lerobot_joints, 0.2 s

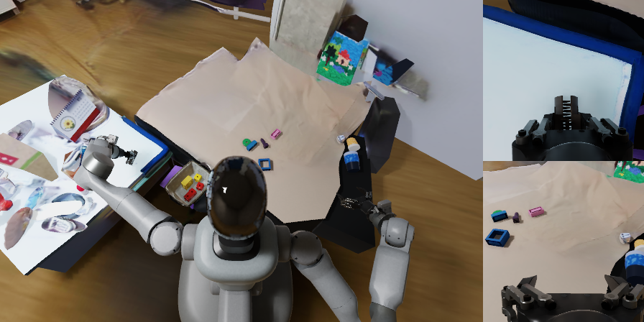R joints -132 51 111 121 51 -34 -50, 299 -472 205, 75 28 -60, 35 -94 1, 97. L joints 135 32 -41 -52 -108 13 35, 541 628 -36, 41 -10 -91, -21 -98 1, 35. Camera -181 -7 1301, 48 1 -88, 6 -100 2
{"right_j1.pos": -132.5, "right_j2.pos": 50.9, "right_j3.pos": 110.7, "right_j4.pos": 121.3, "right_j5.pos": 50.8, "right_j6.pos": -34.4, "right_j7.pos": -50.1, "right_grip.pos": 100, "left_j1.pos": 134.7, "left_j2.pos": 32.4, "left_j3.pos": -40.6, "left_j4.pos": -51.8, "left_j5.pos": -107.7, "left_j6.pos": 12.6, "left_j7.pos": 35.2, "left_grip.pos": 37}

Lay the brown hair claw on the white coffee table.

{"right_j1.pos": -132.5, "right_j2.pos": 50.9, "right_j3.pos": 110.7, "right_j4.pos": 121.3, "right_j5.pos": 50.8, "right_j6.pos": -34.4, "right_j7.pos": -50.1, "right_grip.pos": 100, "left_j1.pos": 136.3, "left_j2.pos": 32.7, "left_j3.pos": -41.2, "left_j4.pos": -51.0, "left_j5.pos": -108.3, "left_j6.pos": 12.1, "left_j7.pos": 35.3, "left_grip.pos": 0}
